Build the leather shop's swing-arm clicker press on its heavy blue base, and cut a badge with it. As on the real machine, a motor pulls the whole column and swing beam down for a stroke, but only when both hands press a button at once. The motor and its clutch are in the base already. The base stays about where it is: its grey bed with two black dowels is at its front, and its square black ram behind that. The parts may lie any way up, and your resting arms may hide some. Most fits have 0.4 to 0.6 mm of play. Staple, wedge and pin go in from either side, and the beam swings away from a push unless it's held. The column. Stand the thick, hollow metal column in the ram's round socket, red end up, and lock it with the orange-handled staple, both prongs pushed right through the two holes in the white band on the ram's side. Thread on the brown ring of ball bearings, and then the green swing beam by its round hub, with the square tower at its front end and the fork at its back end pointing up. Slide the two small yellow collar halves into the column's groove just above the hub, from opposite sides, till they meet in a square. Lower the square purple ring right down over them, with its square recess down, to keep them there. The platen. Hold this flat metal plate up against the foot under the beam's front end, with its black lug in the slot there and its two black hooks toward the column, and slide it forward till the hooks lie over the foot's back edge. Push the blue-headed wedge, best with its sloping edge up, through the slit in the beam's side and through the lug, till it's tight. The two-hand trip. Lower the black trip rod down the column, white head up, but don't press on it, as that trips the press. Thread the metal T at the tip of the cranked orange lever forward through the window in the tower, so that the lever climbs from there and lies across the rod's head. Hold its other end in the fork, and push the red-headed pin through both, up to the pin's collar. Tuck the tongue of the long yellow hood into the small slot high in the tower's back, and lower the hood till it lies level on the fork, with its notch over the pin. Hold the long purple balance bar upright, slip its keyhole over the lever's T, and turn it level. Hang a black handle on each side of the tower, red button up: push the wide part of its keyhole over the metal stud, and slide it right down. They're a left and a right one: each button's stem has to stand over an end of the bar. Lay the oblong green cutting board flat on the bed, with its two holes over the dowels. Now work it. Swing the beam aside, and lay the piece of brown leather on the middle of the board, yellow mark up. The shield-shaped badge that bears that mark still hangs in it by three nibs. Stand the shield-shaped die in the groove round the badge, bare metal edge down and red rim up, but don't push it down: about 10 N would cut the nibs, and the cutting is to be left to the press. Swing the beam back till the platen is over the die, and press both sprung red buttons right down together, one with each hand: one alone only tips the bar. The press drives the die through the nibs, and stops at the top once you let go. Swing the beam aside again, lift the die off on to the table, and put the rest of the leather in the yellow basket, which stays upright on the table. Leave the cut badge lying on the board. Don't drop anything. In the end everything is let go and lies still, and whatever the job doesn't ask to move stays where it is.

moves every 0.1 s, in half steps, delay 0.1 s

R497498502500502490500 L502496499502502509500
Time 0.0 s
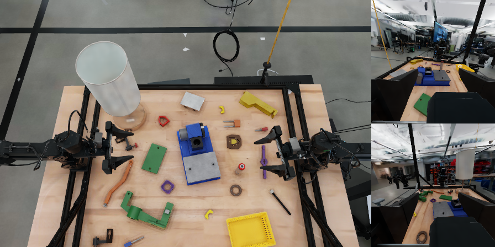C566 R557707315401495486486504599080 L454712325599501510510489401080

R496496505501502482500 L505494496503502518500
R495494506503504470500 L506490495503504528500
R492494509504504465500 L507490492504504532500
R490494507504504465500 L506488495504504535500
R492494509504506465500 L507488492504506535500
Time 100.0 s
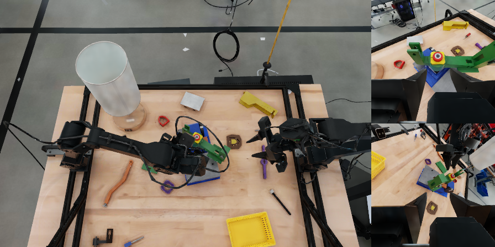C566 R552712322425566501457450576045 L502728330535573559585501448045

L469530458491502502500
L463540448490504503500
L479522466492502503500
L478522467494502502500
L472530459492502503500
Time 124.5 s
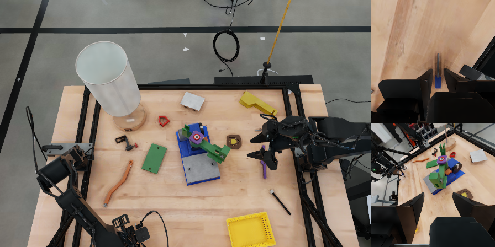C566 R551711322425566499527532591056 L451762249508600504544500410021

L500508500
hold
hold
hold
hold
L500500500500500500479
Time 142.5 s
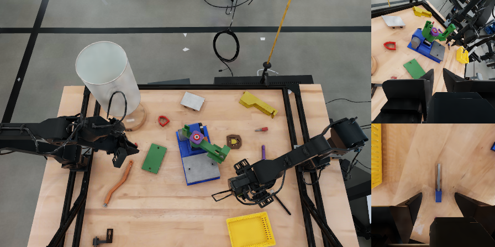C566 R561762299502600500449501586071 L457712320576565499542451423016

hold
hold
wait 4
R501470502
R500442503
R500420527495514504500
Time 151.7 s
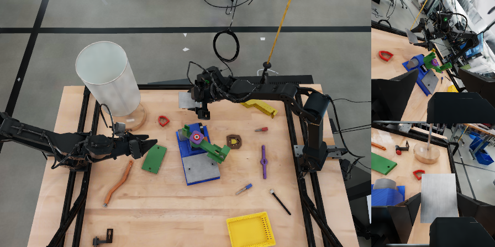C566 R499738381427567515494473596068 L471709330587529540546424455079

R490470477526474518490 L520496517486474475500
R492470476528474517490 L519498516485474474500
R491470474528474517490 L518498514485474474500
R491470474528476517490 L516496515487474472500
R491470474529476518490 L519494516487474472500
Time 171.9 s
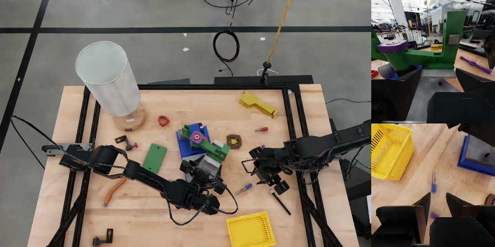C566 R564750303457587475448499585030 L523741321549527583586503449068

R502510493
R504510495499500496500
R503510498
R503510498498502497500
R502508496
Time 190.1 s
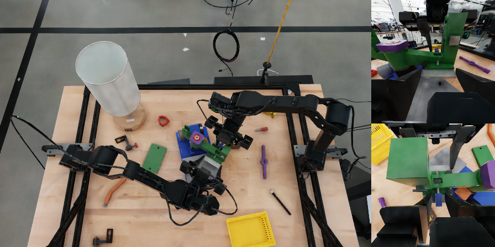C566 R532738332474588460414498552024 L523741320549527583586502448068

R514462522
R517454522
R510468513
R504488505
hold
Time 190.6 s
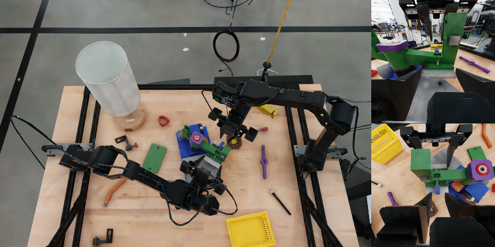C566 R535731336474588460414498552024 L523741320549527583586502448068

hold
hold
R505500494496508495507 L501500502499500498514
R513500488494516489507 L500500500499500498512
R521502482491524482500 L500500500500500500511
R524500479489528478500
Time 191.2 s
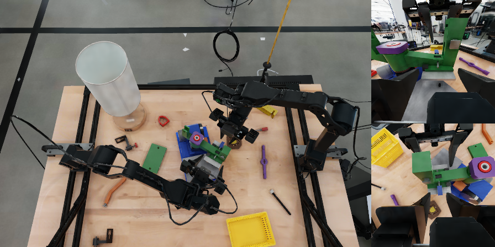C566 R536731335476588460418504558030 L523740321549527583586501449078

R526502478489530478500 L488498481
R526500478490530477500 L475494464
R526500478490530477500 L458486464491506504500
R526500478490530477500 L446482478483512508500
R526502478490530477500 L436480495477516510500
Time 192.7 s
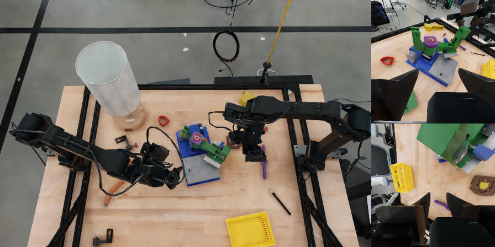C566 R553732319495589454490545589031 L489725317565564541565481426079

R521510484497520482500 L442482506480518503500
R518508484498518484500 L449486505482516503500
R518510487499518486500 L448486504483514500500
R521510484500520483500 L438482507482516499500
R519510486500518483500 L442482506482516499500
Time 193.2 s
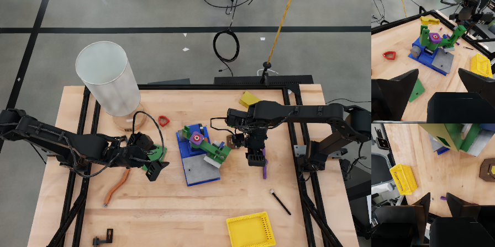C566 R558734316499589454510546588031 L476719319570568523555469423079

R518512484500518483500 L444482505483514498500
R521516482500520480500 L438480507481512494500
R520514483500518483500 L446484505485510496500
R522516483501520482500 L454486505489510496500
R527520480502524476500 L455484503488508494500
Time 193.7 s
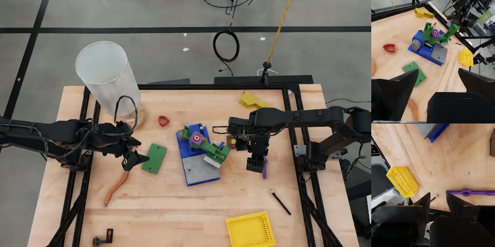C566 R562737311505588453531543585031 L462713320574567505545455423079

R531526474504528472500 L471492502492504496500
R531528474504528472500 L489502498
R531530474507528472500 L500504500
R531530474507528472500 L500504500
R531530474510526473500 L499504498
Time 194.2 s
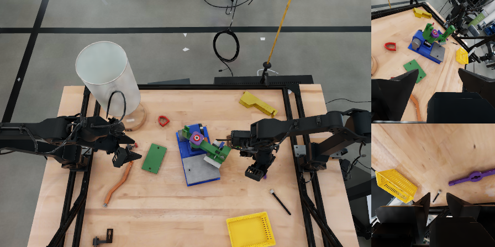C566 R570744305514588455559529575031 L458711320576565500542451424079

R529528478509522476500 L499504498
R521520484507514482500 L499506498
R516516488505512486500 L500504500
R516514488506510488500 L500504500
R514514489506510488500 L500504500
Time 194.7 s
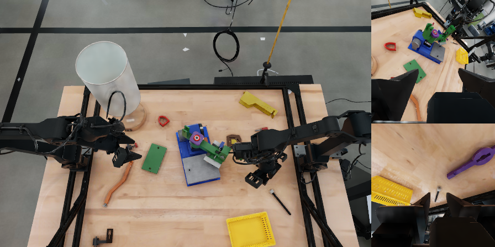C566 R575750301522588457573514567031 L458711321576565500542451424079

R511512492504508489500
R508508494502506493500
R508506494504506495500 L499504498
R508506494504504495500
R506506495504504495500
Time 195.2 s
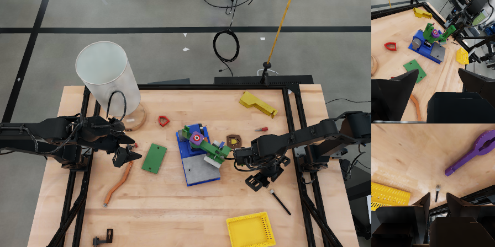C566 R578752299526587459578506562031 L458712321576565500542451424079

R508508497504504495500
R508508497502504493500
R505504496
hold
hold
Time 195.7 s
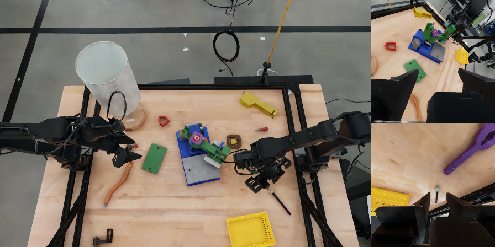C566 R579753298528587460580502561031 L458712320576565500542451424079

hold
hold
R505516494502502499500
R510528487
R512524489
R507518492
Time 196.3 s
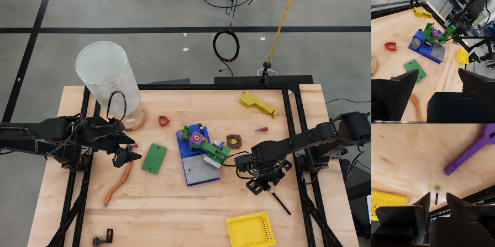C566 R580757296528587460580502560031 L458712320576565500542451424079

R507518492
R507516492
R504514495
R502510496
R503508498
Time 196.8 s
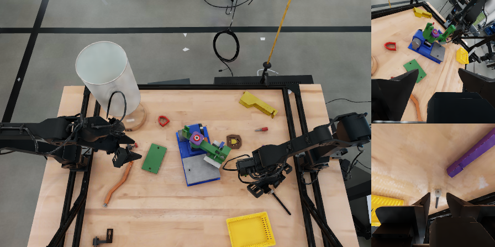C566 R582760295528587460580502560031 L458712320576565500542451424079

R502508496
R502510496
R504510495
R503506498
R502504499
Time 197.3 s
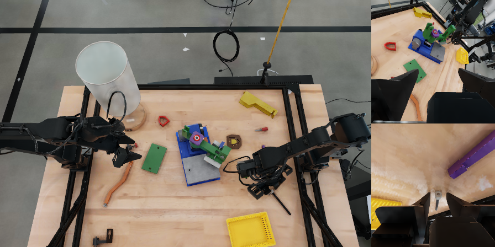C566 R582762294528587460580501560031 L458712320576565500542451424079

hold
hold
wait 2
R503500500500502500470
R503500500500502500470
R500500500500500500482
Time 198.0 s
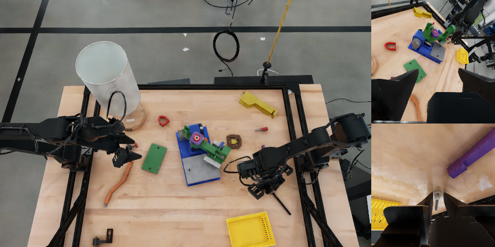C566 R583763294529587460580501559016 L458712320576565500542451424079

R497500500500500500488
R497500500501500502488
R497500500501500502488
hold
hold
hold
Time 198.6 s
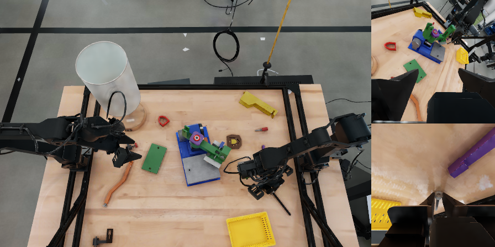C566 R583763293528587460580501559013 L458712320576565500542451424079

hold
R498480501
R500460500
R475438506504496509490
R448424511510492517490
R422422516516488525490
R414426519519486528490
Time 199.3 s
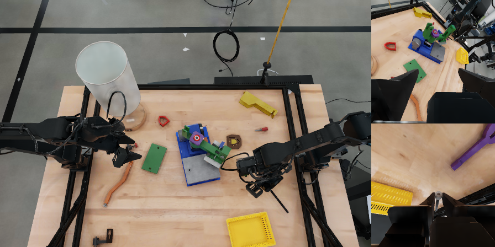C566 R575750295522591465578505562013 L458712320576565500542451424079

R411428521519486528490
R410428520519486528490
R410428520522488529490
R408428521522490529490
R411428524523490528490
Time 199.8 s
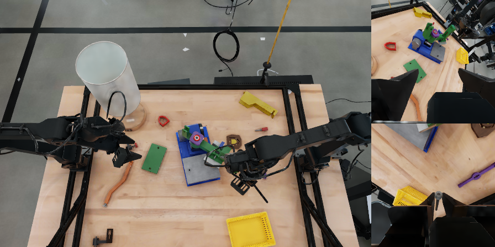C566 R553731300501599483569512572013 L458712320576565500542451424079

R412428526524490529490
R417434529524492529490
R420436533526494531490
R426442535527496530490
R430444537527498530490
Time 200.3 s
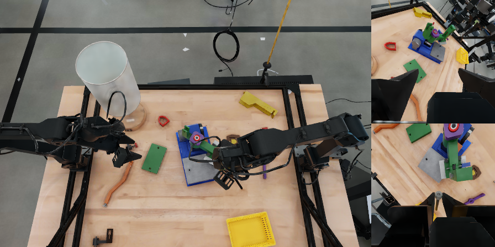C566 R531715307476597503560512579013 L458712320576565500542451424079

R438450541527500530490
R443456545527502530490
R451462549529504528490
R458466551528506527490
R469474556529510526490
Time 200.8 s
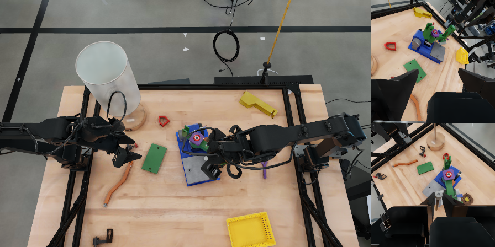C566 R517703317453584526558508581013 L458712320576565500542451424079

R473476558529512526490
R475478556528514524490
R480480550524512522490
R488488537516510515490
R492490529513508510490
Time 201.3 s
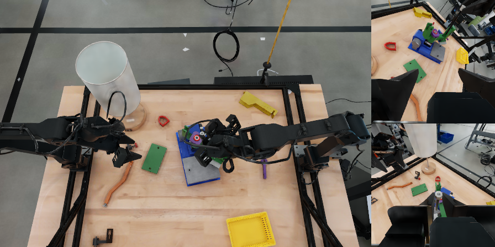C566 R510698331441565548565503576013 L458712320576565500542451424079

R490490527512508509490
R491492524512508509490
R493494520510508507490
R495498514508506504490
R496504508505502504490
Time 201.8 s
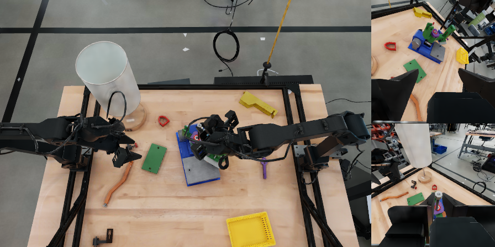C566 R508696336440555558570501571013 L458712320576565500542451424079

R498508507
R498510507503502500490
R499508506
R499508506501502502490
R499510506502502503490
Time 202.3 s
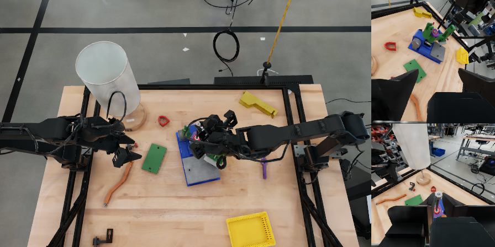C566 R507697338440552560571501570013 L458712320576565500542451424079

R498506504
R498504501
R500500500
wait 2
R500506500
R502510499500500497490
R502508499
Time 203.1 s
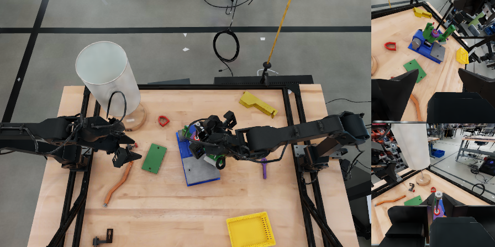C566 R507699339440551561572501570013 L458712320576565500542451424079

R500506500
R500508500500500497490
R500508500
hold
hold
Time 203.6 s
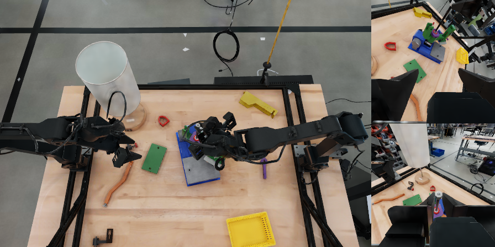C566 R507701338441552561572499570013 L458712320576565500542451424079

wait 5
R500506500
R500508500
R500512500
R500510500
R502508499501500502490
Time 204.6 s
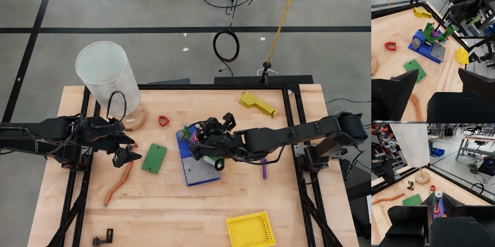C566 R507702338441552561572499570013 L458712320576565500542451424079

R502510499
R500510500
R501508502
R501502502
hold
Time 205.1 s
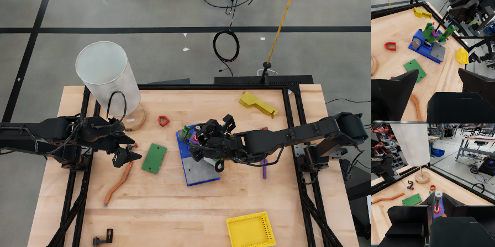C566 R507704338440551562572500570013 L458712320576565500542451424079

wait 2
R500518500
R497536500
R498546501
R500544500
R501542502
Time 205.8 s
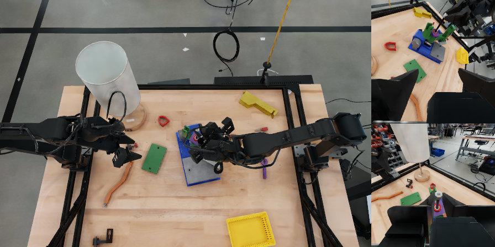C566 R507711338440551562572500570013 L458712320576565500542451424079

R500542500
R498526501
R498524501
R501524502
R500526500
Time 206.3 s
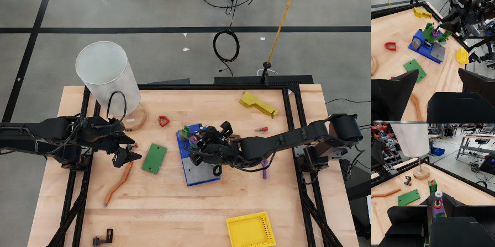C566 R506718338440551562572500570013 L458712320576565500542451424079

R500520500
R500514500
R500512500
R500512500
R500512500
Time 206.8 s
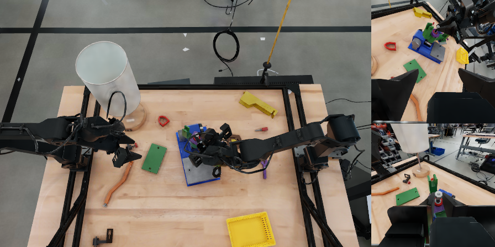C566 R506722338440551562572500570013 L458712320576565500542451424079

R500512500
R500512500
R500510500
R500506500
hold
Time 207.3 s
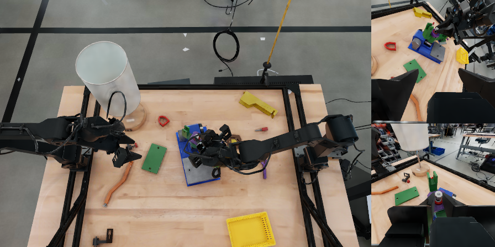C566 R506725338440551562572500570013 L458712320576565500542451424079

hold
hold
R500500500500500500515 L495512496498502511460
R500500500500500500515 L488524491497504520460
R500500500500500500513 L482536486493506528462
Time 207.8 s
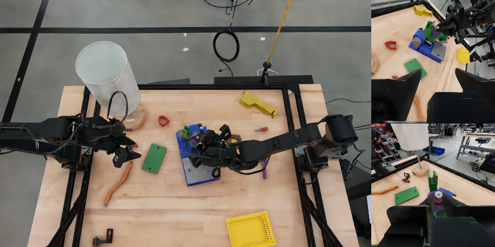C566 R506725338440551562572500570020 L457713320573568499544452424056

L481542484492506533481
R500482500 L478542484492506536492
R500464500 L478542484492506536500
R521454492493494500500 L476542485492504536500
R542454483486486501500 L478542484491504534500
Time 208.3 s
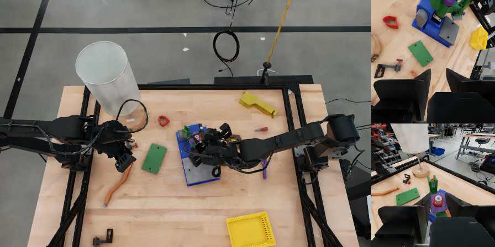C566 R507720338440551561571500570027 L451724316550586491553462424028

R559470479480480500500 L479540486491504534500
R566488475477478500500 L481538484491502532500
R551498482482484499500 L486526491494502522500
R550496480480484500500 L486526491494502522500
R560494477478482501500 L484530489492502526500
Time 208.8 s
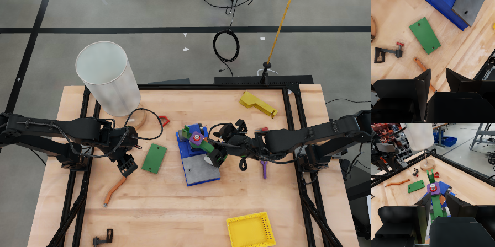C566 R520715333432560542560513579027 L446732313526595484560471425028

R554496479481484502500 L486526488492502523500
R556496478480484500500 L487524490493500520500
R563494478478482501500 L484528489492500523500
R559496479480484500500 L484526489492500523500
R559498479480486500500 L486526488494500525500
